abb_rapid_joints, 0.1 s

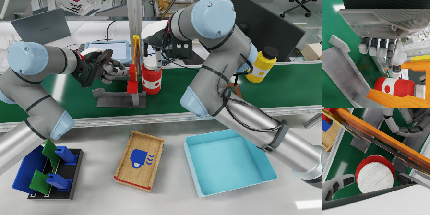R joints 55 -37 89 -63 -267 84, 722 4 342, -12 24 -96, 89 46 0, 72, tips -28 74 214, -28 167 215, -33 93 138, -54 91 136, -77 93 132. L joints -52 -127 -92 -129 257 -160, 720 101 277, -6 -92 -38, 86 15 -49, 0, tips 4 120 188, 7 136 190, 21 107 130, 41 110 127, 63 116 119. Camera 182 11 825, 56 -6 -83, -4 -100 5
T_ROB_R: MoveAbsJ [55.1,-36.9,88.6,-63.4,-266.5,84.0], vmax, fine, tool0;
T_ROB_R: g_MoveTo 72.4;
T_ROB_R: Set_thumb [-28.2,73.5,214.2];
T_ROB_R: Set_index [-27.9,166.7,215.1];
T_ROB_R: Set_middle [-33.3,93.0,137.8];
T_ROB_R: Set_ring [-54.1,90.8,136.1];
T_ROB_R: Set_little [-76.9,93.2,131.9];
T_ROB_L: MoveAbsJ [-51.9,-127.3,-92.4,-128.5,256.9,-159.9], vmax, fine, tool0;
T_ROB_L: g_MoveTo 0.0;
T_ROB_L: Set_thumb [3.7,120.4,187.6];
T_ROB_L: Set_index [7.2,135.7,190.2];
T_ROB_L: Set_middle [20.7,106.6,130.4];
T_ROB_L: Set_ring [41.3,109.5,126.7];
T_ROB_L: Set_little [62.7,115.6,119.1];

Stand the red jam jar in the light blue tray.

T_ROB_R: MoveAbsJ [55.0,-37.1,88.4,-63.0,-266.7,84.0], vmax, fine, tool0;
T_ROB_R: g_MoveTo 36.2;
T_ROB_R: Set_thumb [-28.0,77.5,213.5];
T_ROB_R: Set_index [-27.3,162.2,214.8];
T_ROB_R: Set_middle [-33.3,93.0,137.9];
T_ROB_R: Set_ring [-54.1,90.8,136.3];
T_ROB_L: Set_thumb [3.7,120.2,187.8];
T_ROB_L: Set_index [7.2,135.4,190.0];
T_ROB_L: Set_middle [20.7,106.6,130.2];
T_ROB_L: Set_ring [41.2,109.5,126.6];
T_ROB_L: Set_little [62.6,115.6,118.9];
